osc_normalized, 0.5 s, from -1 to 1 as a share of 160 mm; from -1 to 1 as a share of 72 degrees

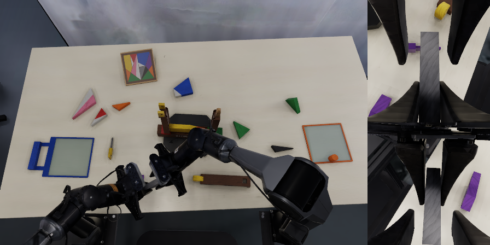R 134 91 124, -34 60 -73, 89 44 -6, 35. L 114 126 101, 21 -57 -79, -90 -43 8, 15. Camera 7 6 907, 37 0 -93, -3 -100 -1

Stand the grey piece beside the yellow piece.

[-0.022, 0.020, -0.028, 0.004, 0.003, 0.001, 1.00, 0.003, 0.002, 0.001, -0.001, 0.001, 0.006, 1.00]
